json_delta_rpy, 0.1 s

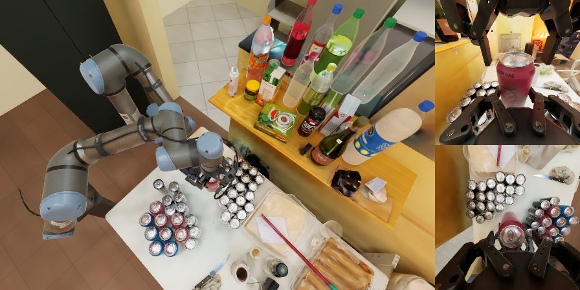R 527 190 358, -1 0 -100, 7 -100 0, 88. L 526 192 289, 92 7 -38, 7 -100 0, 66. Camera 710 6 1180, -28 34 -90, 75 66 1

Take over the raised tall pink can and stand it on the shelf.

{"right": {"position": {"x": -1.5, "y": -18.9, "z": 8.3}}, "left": {"position": {"x": -0.5, "y": 1.0, "z": 1.4}, "rotation": {"roll": 0.0, "pitch": 0.0, "yaw": 0.2}, "grip": 0.30}}
